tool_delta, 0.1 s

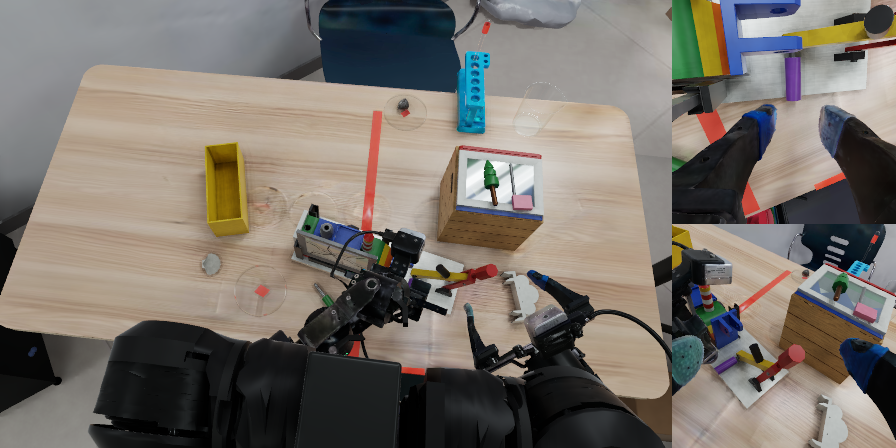R 227 652 170, -38 26 89, 89 -15 43, 93. L 113 791 207, 33 90 27, 89 -19 -42, 30. Camera 863, 0 92 39, 100 0 0

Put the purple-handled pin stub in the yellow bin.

L501498507502499500499
